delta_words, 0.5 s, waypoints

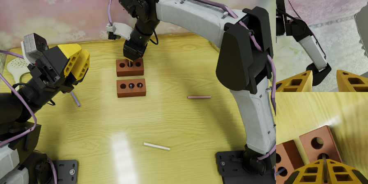R -20 554 404, -35 93 -6, 27 16 95, 3. L -113 326 244, 74 -37 56, -21 -92 -32, 30. Camera 634, 2 90 43, 100 -2 0

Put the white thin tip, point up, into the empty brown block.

R left 1 down 5 away 1 tipaway 0 close 3 L open 1
